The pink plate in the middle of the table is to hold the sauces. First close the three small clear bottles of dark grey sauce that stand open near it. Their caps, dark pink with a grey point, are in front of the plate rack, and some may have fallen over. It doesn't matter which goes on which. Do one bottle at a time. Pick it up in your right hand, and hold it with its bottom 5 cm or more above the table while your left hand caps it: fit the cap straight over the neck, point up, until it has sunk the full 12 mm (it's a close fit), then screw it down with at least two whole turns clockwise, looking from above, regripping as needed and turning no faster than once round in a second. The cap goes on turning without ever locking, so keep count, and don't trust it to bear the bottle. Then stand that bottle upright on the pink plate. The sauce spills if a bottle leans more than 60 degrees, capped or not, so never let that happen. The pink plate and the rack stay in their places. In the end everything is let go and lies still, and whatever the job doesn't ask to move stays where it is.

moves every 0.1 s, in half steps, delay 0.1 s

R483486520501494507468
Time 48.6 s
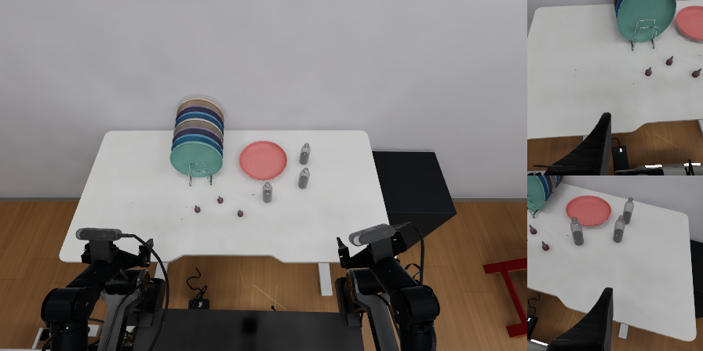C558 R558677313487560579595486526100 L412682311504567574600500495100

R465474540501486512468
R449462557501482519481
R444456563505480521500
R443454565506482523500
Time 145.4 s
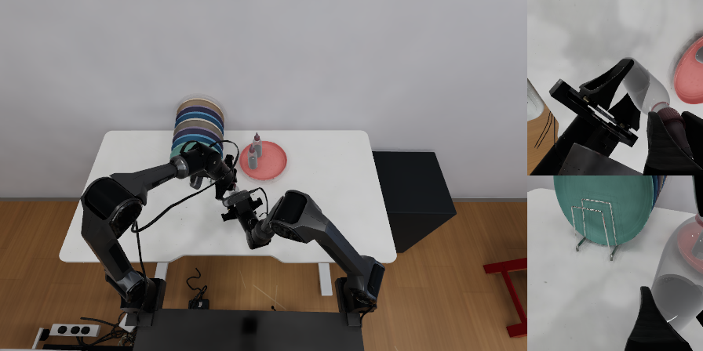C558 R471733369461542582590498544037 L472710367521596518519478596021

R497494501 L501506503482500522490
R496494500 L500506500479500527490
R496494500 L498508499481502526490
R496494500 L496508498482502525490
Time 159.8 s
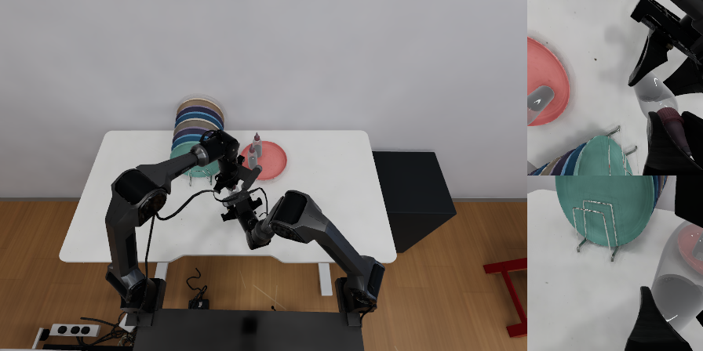C558 R471732369460541582590498544037 L472712368499600500441499420021

L498500499500600500514
L498496499498552499514
L497496501498468499509
L497496501496408498500
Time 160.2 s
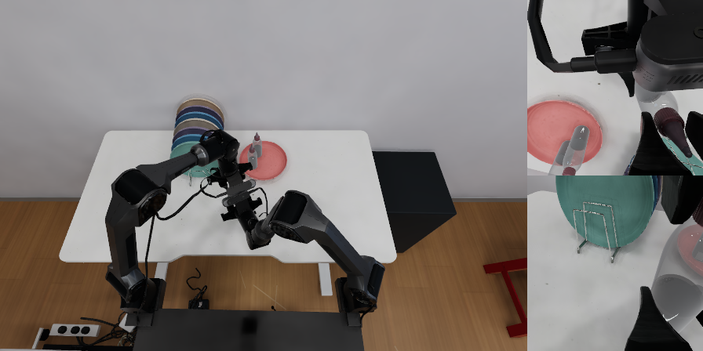C558 R470732369460541582590498544037 L472712368499600500409499459033

L498498499497368496500
L497498501497354496500
L497500501497350496500
L498498499497350496500
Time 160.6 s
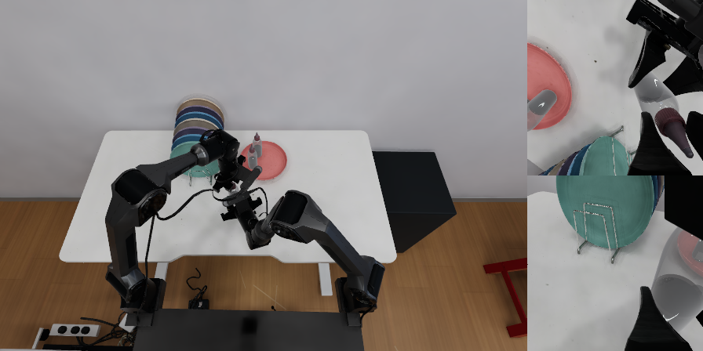C558 R470732369460540582590498544037 L472711368499600500454499411034

L498500499497350496500
L496500498497350496500
L496500498497350496500
L496498498497350496500
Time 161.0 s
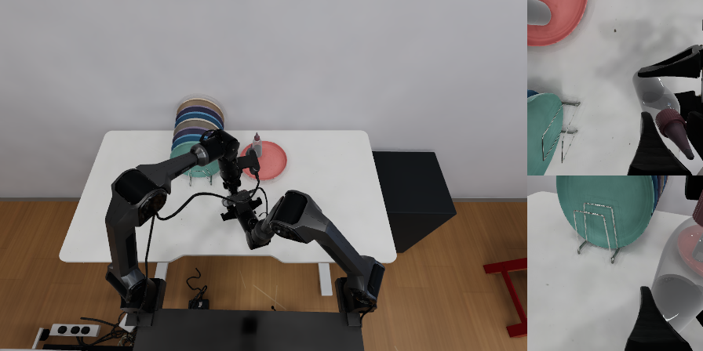C558 R470732369460541582590498544037 L471712368499600499535500406034

L498498499497352496500
L498498499499352497500
L498498499499350497500
L499498497499350497500
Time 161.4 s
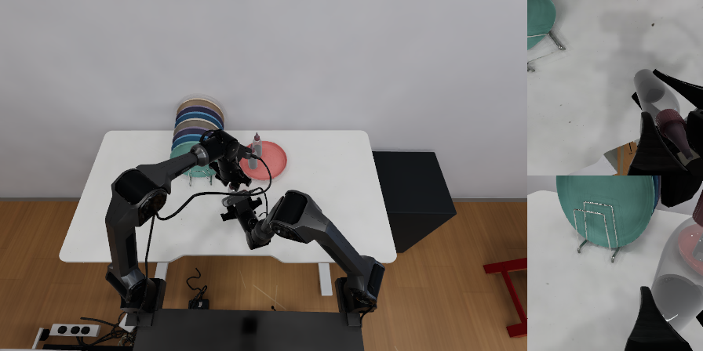C558 R470732369460541582590498544037 L471712368500600499593500463034

L501498498497352496500
L501498498499352497500
L502498496499352497500
L502498496499352497500
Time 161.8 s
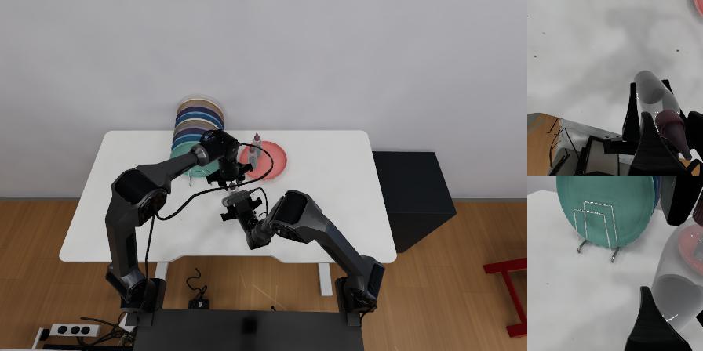C558 R470732369460541582590498544038 L471712367500600500590500544034

L501498498499400497500
L501498498499448497500
L501498498499484497500
hold
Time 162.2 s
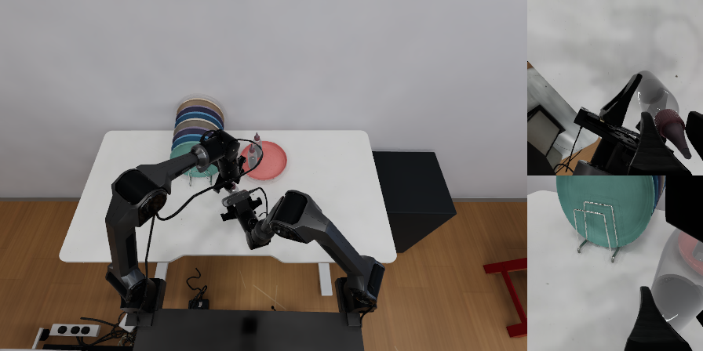C558 R470732369460541582590498544038 L471712367500600500555500583034

hold
L500498500501498498477
L500498500501498498477
L500502500501498498488
